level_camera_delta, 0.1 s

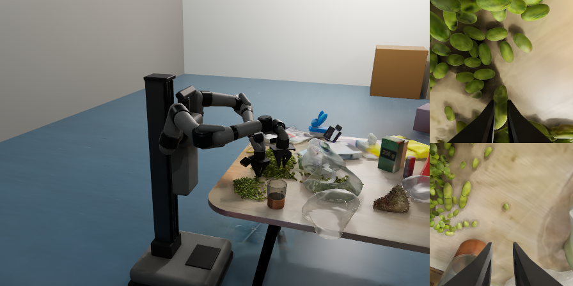R 304 696 1608, 0 100 0, 98 0 22, 20. L 221 816 1766, -1 100 0, -56 -1 83, 12. Base. Camera 830, 0 34 94, 100 0 0

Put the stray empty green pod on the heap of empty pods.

R500500500500500500501 L500496499500500500496 B500500500
